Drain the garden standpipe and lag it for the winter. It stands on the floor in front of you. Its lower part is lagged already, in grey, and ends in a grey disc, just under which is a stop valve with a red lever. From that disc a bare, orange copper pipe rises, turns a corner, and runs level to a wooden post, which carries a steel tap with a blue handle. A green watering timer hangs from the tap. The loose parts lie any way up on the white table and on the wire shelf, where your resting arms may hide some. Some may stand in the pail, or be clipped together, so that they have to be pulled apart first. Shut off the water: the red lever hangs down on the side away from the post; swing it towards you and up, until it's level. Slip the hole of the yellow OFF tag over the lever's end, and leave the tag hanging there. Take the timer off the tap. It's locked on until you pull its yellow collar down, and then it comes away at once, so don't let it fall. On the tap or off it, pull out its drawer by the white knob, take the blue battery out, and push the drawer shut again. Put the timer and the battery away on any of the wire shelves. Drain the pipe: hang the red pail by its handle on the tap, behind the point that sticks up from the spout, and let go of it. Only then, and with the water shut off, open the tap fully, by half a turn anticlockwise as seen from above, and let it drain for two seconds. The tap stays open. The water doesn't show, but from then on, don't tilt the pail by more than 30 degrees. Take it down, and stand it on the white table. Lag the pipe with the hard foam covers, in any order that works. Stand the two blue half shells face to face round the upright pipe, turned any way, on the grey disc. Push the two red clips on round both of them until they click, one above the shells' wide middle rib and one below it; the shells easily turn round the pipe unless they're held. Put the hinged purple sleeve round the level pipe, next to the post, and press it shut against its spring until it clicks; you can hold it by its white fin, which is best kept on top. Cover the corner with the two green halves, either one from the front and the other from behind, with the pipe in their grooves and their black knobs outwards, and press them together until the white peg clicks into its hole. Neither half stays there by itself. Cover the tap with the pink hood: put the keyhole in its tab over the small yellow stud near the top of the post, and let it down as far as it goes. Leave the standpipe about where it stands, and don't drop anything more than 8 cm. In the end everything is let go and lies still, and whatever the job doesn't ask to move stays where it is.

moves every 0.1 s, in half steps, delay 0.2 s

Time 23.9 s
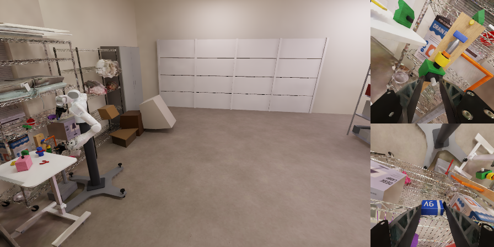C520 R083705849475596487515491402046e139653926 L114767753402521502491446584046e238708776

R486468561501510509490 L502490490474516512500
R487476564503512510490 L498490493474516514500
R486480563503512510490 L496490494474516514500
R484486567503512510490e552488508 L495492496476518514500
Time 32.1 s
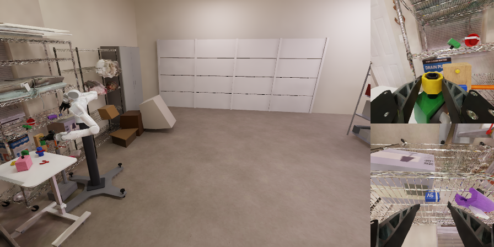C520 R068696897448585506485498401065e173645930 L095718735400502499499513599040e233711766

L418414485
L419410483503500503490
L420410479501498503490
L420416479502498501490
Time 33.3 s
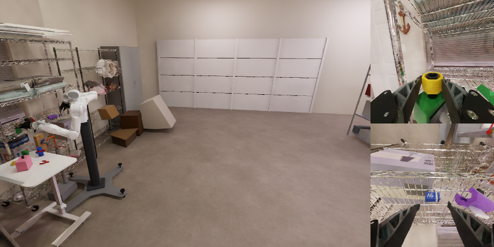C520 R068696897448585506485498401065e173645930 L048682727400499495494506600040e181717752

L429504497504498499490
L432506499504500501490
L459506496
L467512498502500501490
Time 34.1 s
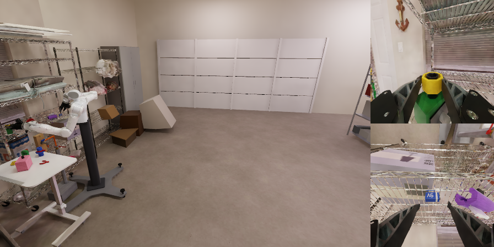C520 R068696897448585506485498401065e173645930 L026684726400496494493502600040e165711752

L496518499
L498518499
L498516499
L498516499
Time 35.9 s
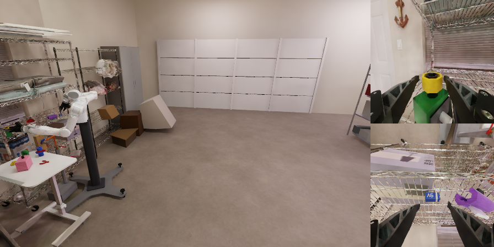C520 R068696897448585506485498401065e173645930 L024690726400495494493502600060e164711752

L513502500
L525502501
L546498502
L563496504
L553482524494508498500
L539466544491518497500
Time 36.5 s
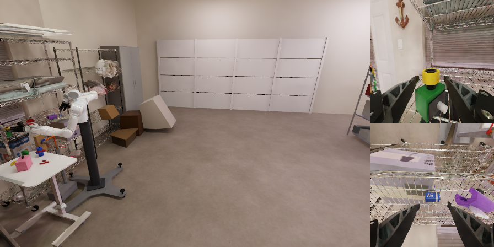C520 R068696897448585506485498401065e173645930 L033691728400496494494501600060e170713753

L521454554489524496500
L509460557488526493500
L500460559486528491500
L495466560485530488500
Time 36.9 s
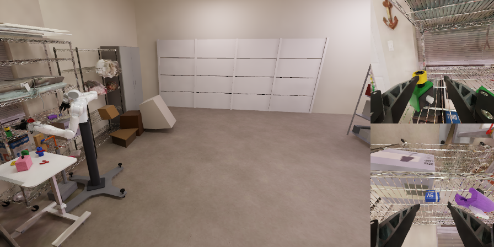C520 R068696897448585506485498401065e173645930 L038686737400500508508507599060e174714750

L491470554486530486500
L487480548487530484500
L485488546487528483500
L486492544486528480500
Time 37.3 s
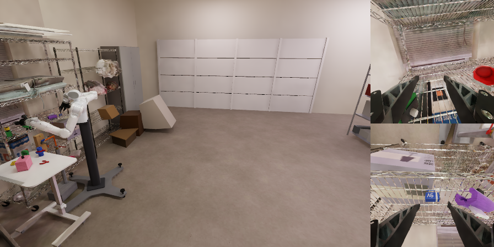C520 R068696897448585506485498401065e173645930 L036680751406513532534515593060e167707740

L490496545487528478469
L491498542485524477469
L494502545486524476481
L497504544486524476500
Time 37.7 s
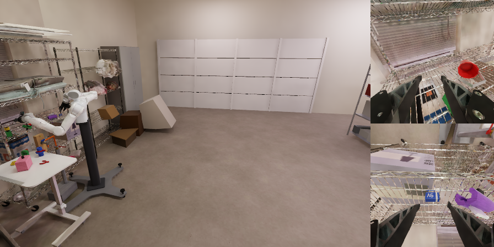C520 R068696897448585506485498401065e173645930 L034679762418531548554516582032e157697732

L505508544484522475500
L513512547484520475500
L520514550484518475500
L526516552484516475500
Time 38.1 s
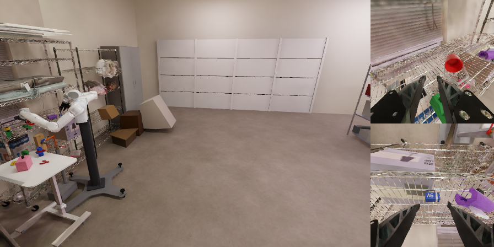C520 R068696897448585506485498401065e173645930 L036681773435550557571512570029e148685729

L531516554485514477500
L534516553486512480500
L521510531491506490500
L516508527492502493500
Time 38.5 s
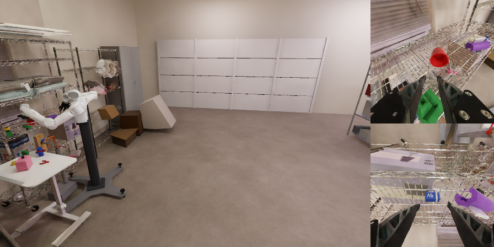C520 R068696897448585506485498401065e173645930 L042685784451566557579506561029e143677729

L519512530491502488500
L520508537491504490500
L510504519495502496500
L505504515495498496500
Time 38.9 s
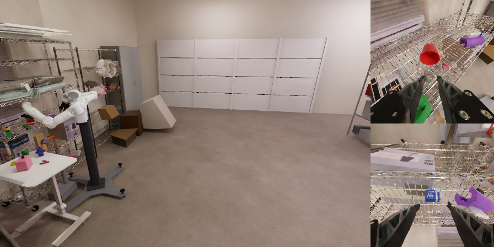C520 R068696897448585506485498401065e173645930 L046687790457572554581504559029e141672729

L503506516494496493500
L500510506489494494500e498422471
L501510503491496497500
L502506505492498497500
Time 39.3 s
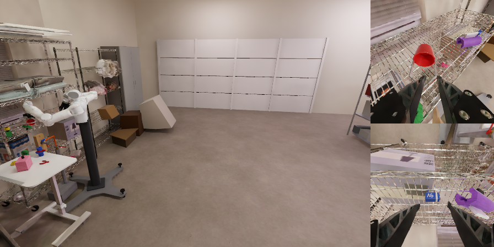C520 R068696897448585506485498401065e173645930 L047688794459575552580502559029e140663726

L502504507495498496500
L501504509
L501506509497498497500
L502502507e497480501
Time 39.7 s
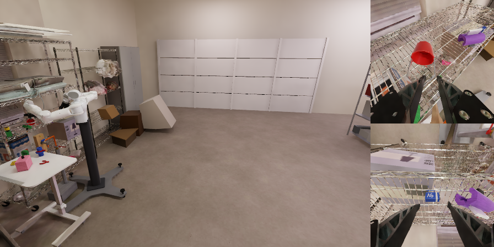C520 R068696897448585506485498401065e173645930 L047690796460577549580503560029e139656725

hold
hold
hold
hold
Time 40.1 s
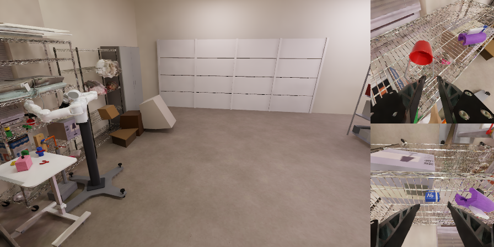C520 R068696897448585506485498401065e173645930 L048690797461578548580502561029e138655726

L490518511
L480540525498498499500
L483548528
L487538523e488494521
L488530515e490486516
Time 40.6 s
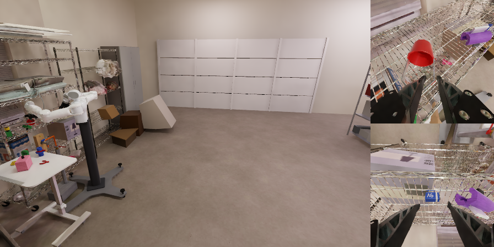C520 R068696897448585506485498401065e173645930 L045696801461579548579502561029e137655729

L489526513
L493514508
L499506504
L500502500499500497471
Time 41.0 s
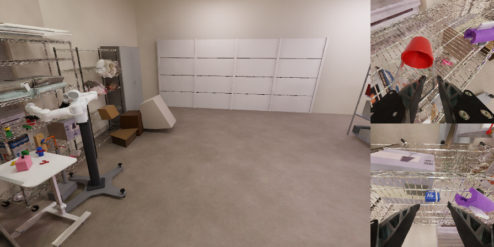C520 R068696897448585506485498401065e173645930 L042700804461579547579503561029e135655732

L500502500499500497471
L500500500500500500485
hold
hold
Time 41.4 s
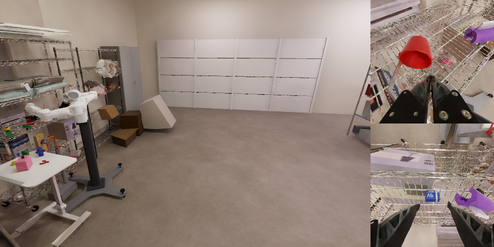C520 R068696897448585506485498401065e173645930 L042701804461579547579502561003e135655733

hold
L511478500
L522456497
L525440496
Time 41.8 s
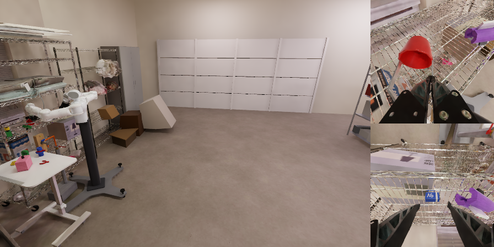C520 R068696897448585506485498401065e173645930 L043700803462580547579502561003e135654732

L527440497e513458477
L527440497e513446477
L524444494
L514468497
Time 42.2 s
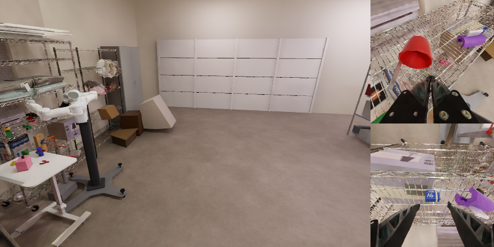C520 R068696897448585506485498401065e173645930 L048690803462579548579501561003e137650728

L504490499e503482497
Le503488499
hold
hold
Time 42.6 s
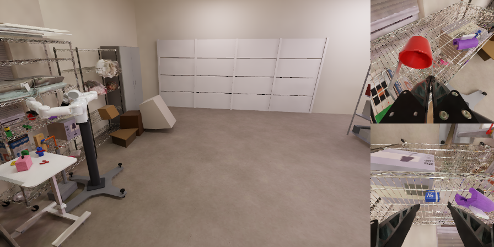C520 R068696897448585506485498401065e173645930 L051684802462579547579502561003e139643726

hold
L518502485493512508498
L537506473484524513498
L550510469480528514498
L554510475480530514498e538452465
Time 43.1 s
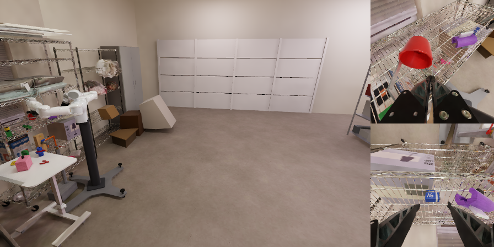C520 R068696897448585506485498401065e173645930 L054685799461580546584509554003e142640722

L553510477480530514498e541452468
L554510475480528514498
L554510479482530515498
L556510482482530515498
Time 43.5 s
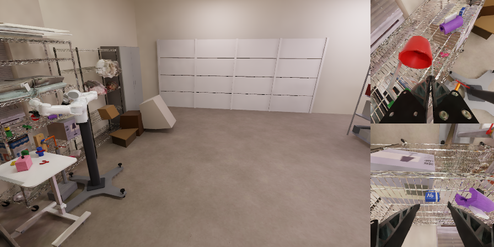C520 R068696897448585506485498401065e173645930 L065686794462582543591525533003e150633715

L556512482482530515498
L555512484483530513498
L553516483481530512498
L553518483481530512498
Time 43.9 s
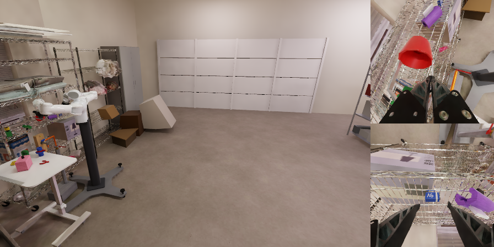C520 R068696897448585506485498401065e173645930 L076688791462583541592538508003e157629710

L550526484481528512498
L548530486481528512498
L546538485479528511498
L540542485478528513498
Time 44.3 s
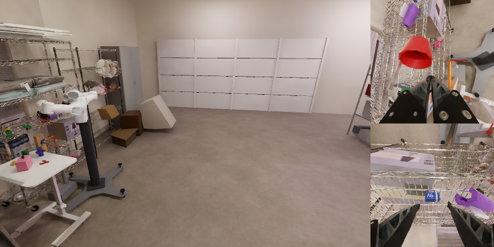C520 R068696897448585506485498401065e173645930 L085692788462585537588546485003e163628707

L537550486478528513498
L535554485479526511498e510514491
L535558485477526511498e508518490
L535560485479526511498
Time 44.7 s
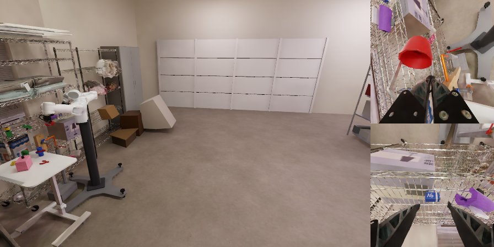C520 R068696897448585506485498401065e173645930 L093702784460586530575550457003e167628704

L535562485481528512498
L534562483481528512498
L535562481481526510498
L535562481483526511498
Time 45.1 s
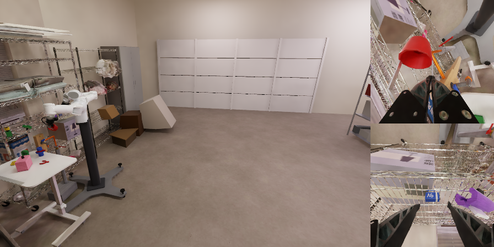C520 R068696897448585506485498401065e173645930 L099714780456586525559549435003e169630703

L535562479483526511498
L536562477484526509498
L537560475486526510498e520526486
L536558473486524510498e523528485
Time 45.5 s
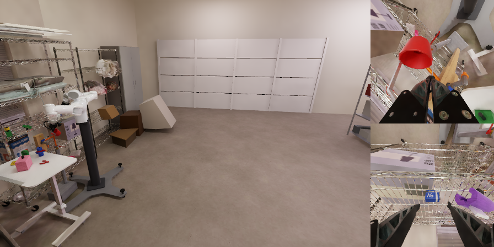C520 R068696897448585506485498401065e173645930 L105726776453585523539544419003e171633701

L536558471486524510498
L534556470483524511498
L535556464483522511498
L532552460483520511498
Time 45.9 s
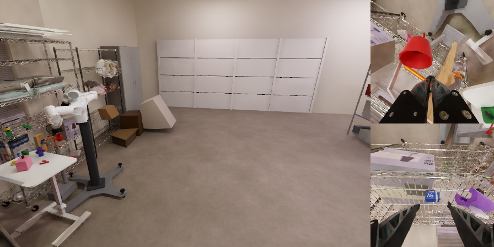C520 R068696897448585506485498401065e173645930 L111737770449583522519536409003e175637699

L525550449481518512498
L518548445479516511498
L509544440479516511498e515516493
L504538437478516513498e515514493
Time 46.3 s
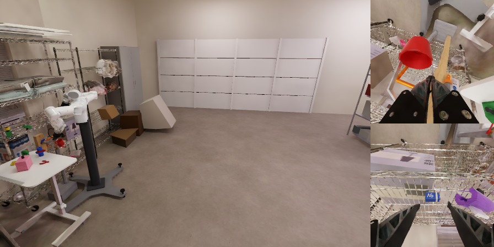C520 R068696897448585506485498401065e173645930 L116747761444581519501524403003e177639698

L502524458486506508498
L494514464489506507498
L485510460487510512498
L484510456485508512498
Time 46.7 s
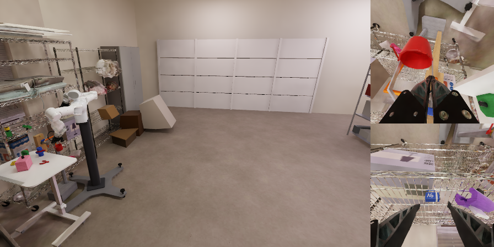C520 R068696897448585506485498401065e173645930 L115752753440578516491513401003e179641697

L493506474492504505498
L490502481495502507498
L485498482497502509498
L489500479495502507498
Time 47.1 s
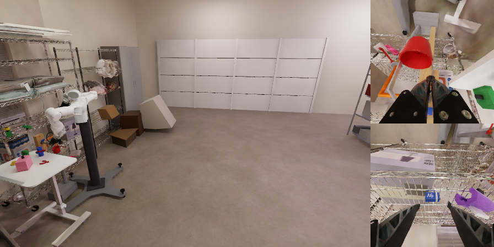C520 R068696897448585506485498401065e173645930 L113753747435575513486506401003e179641697

L492500482496500505498
L491498484496500505498
L490498486496500505498
L491500484498500506498
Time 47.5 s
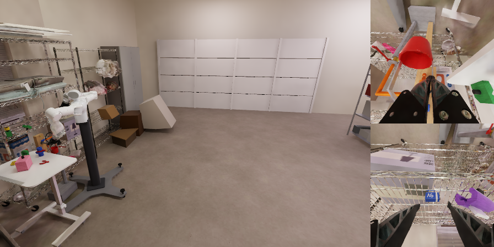C520 R068696897448585506485498401065e173645930 L110752744432572512484502401003e179641697

L491500484498500506498e510506497
L496502488
L498500495
hold
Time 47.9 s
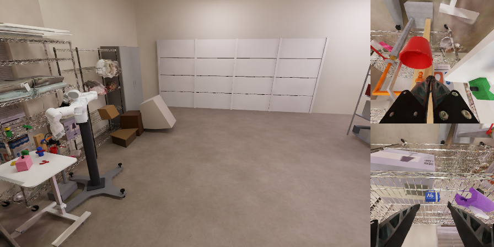C520 R068696897448585506485498401065e173645930 L109752742429570512484500401003e180641697

hold
L478502501498502499498
L454502502
L442500507498502499498
L449502507499502497498
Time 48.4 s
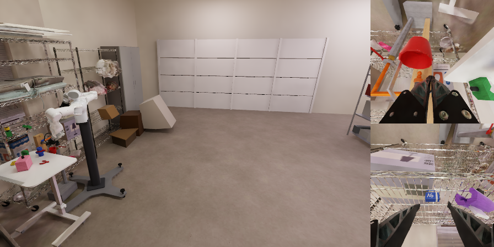C520 R068696897448585506485498401065e173645930 L104752742430570512483500401003e177642697

L466502505
L472504500
L473506503499502497498
L471504502
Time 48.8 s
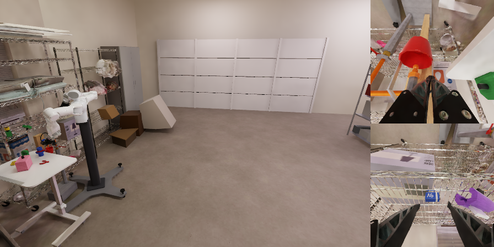C520 R068696897448585506485498401065e173645930 L097752743431571512483499402003e172642699

L478504503
L489510500
L496514501
L498516499
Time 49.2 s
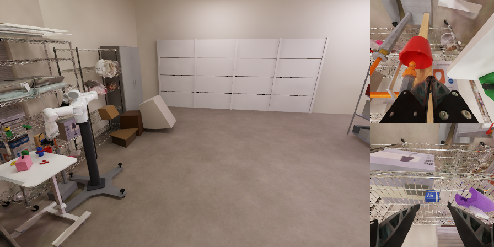C520 R068696897448585506485498401065e173645930 L092753744431572512482499402003e168643701

L498514499
L498514499
L497510501
L497504501
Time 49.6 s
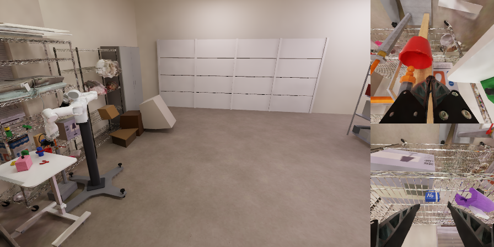C520 R068696897448585506484498401065e173645930 L092757743431572512482499402003e167645701

Le505506498
Le506506496
hold
hold
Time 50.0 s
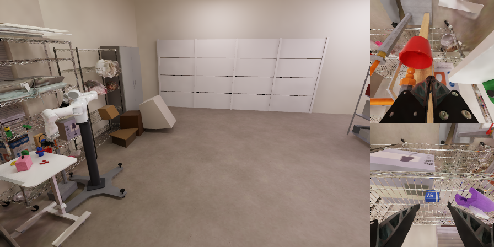C520 R068696897448585506484498401065e173645930 L092757744431572512481499402003e166646701

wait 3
L500500500500500500514
L500500500500500500509
L500500500500500500505
hold
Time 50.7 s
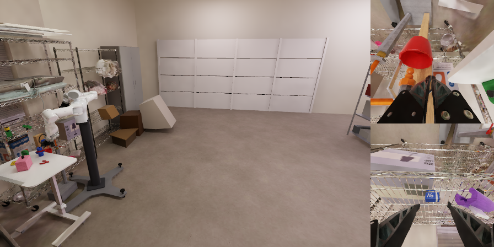C520 R068696897448585506484498401065e173645930 L092757744431572512482499402012e167646701

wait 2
L511490498
L522480497
L541458494500502500500
L554440492498506499500
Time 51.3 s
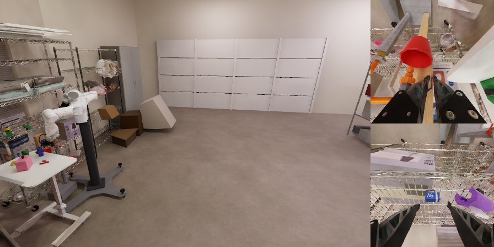C520 R068696897448585506484498401065e173645930 L093756743431571512482499402012e169644700

L534440489493518502500
L510446489489530502500
L494454487486534503500
L490460492486534503500e527472501
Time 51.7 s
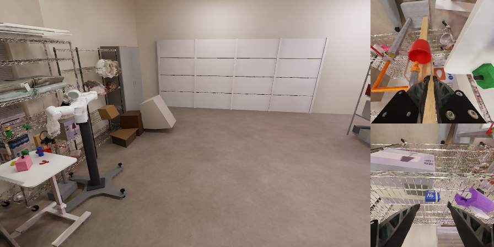C520 R068696897448585506484498401065e173645930 L100743740433572517469493405012e181636697

L488468493484534503500e514476503
L484470496484532503500
L487476502483534500515
L488478504483534500515
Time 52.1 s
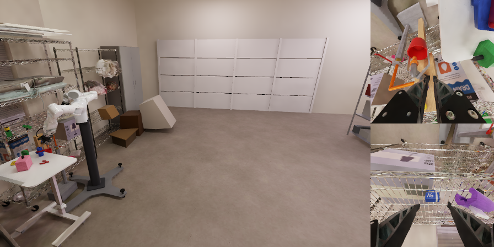C520 R068696897448585506484498401065e173645930 L098737740436572525449484416012e185630698

L487480506485534501508
L487482506485534501500
L486484508484534503500
L486484510482534502500
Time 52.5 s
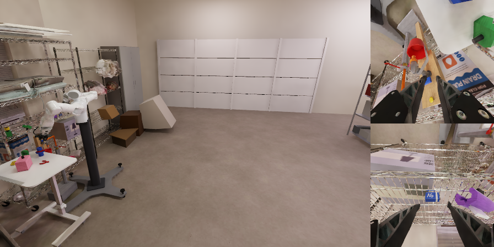C520 R068696897448585506484498401065e173645930 L096732741444576533427474436026e181623701

L488488510483536500500
L487490512485536501500
L488496510485534501500
L491500514485534501500
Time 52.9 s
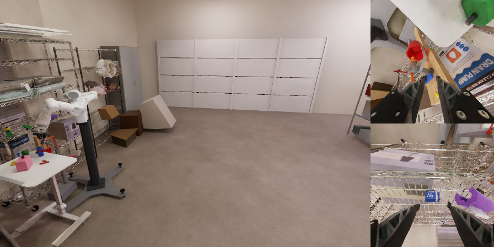C520 R068696897448585506484498401065e173645930 L093730744453580537414468461026e175619705

L491502512485532501500
L491504512485532499500
L495504509490522498500
L495504509491520501500e484502509
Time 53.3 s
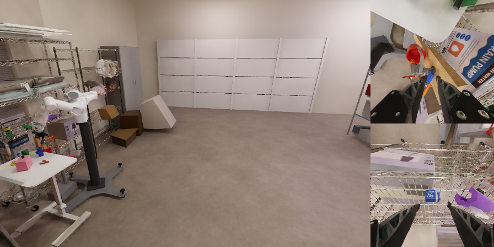C520 R068696897448585506484498401065e173645930 L092730746462584539407464487026e168617709

L496506511489526500500e479502511
L494504511490522498500
L496502505494510498500
hold
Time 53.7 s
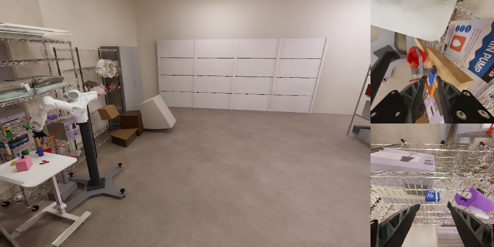C520 R068696897448585506484498401065e173645930 L090731748468587538407464503026e164617711

hold
hold
L497514509
L491530518
L491538520502502501500
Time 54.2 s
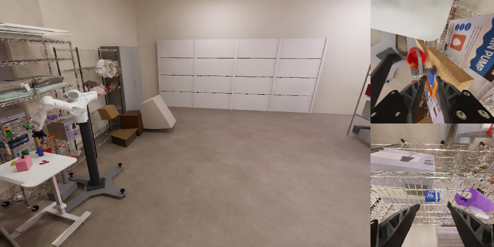C520 R068696897448585506484498401065e173645930 L090732749469587538407465505026e162617712

L491536520
L498528512
L505520508
L516512497
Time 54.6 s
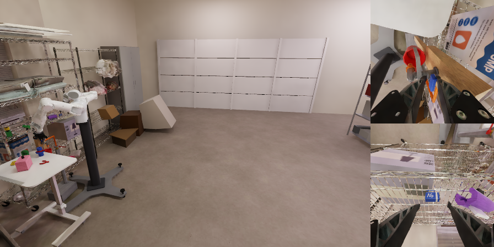C520 R068696897448585506484498401065e173645930 L089739753469587539407464505026e158621713

L524506494
L529504496
L533504502
L534504510
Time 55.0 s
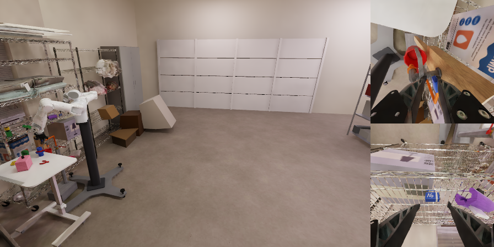C520 R068696897448585506484498401065e173645930 L090740752468586539407463505026e158622713

L532504518
L523502525
L515502529
L504500531
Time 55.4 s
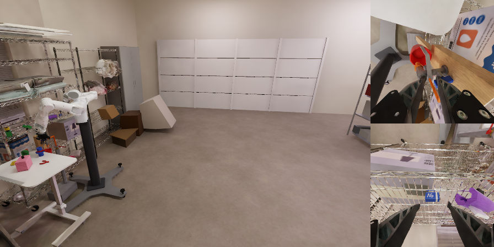C520 R068696897448585506484498401065e173645930 L096741754469587538407464505027e160620712

L495498530
L487498523
L481498517
L485498505
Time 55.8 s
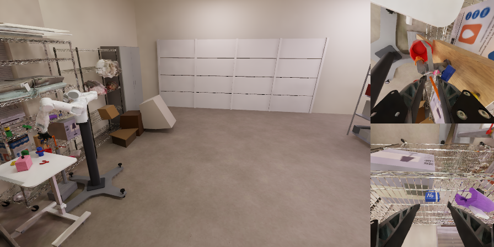C520 R068696897448585506484498401065e173645930 L095741759469587539407465506026e158620713

L493498502
L494498500
L492496499
L501494498
